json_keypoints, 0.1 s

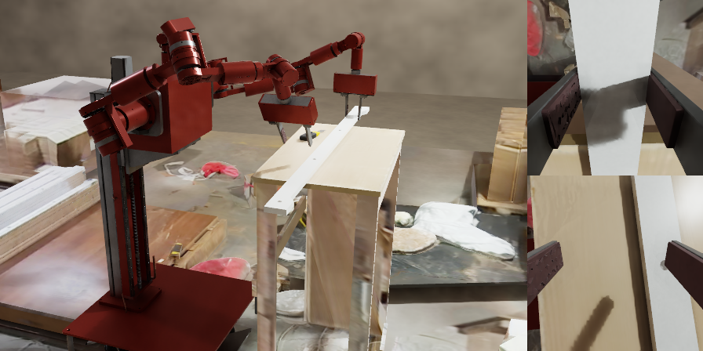R 451 -13 72, 7 50 -86, 99 -10 3, 80. L 509 557 21, -1 -1 -100, 100 0 -1, 44. Camera 948 -1675 587, -32 88 -34, 94 34 0
{"right": {"points": [441.6, -73.0, 175.7, 401.1, -7.7, 70.9, 500.1, -17.6, 73.8]}, "left": {"points": [510.8, 557.7, 140.7, 541.2, 556.9, 20.2, 477.2, 556.9, 21.1]}}

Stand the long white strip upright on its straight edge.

{"right": {"points": [459.0, -124.3, 183.2, 415.3, -75.8, 70.8, 515.0, -83.6, 73.2]}, "left": {"points": [510.7, 557.7, 140.5, 519.0, 556.9, 20.4, 499.0, 556.9, 20.7]}}
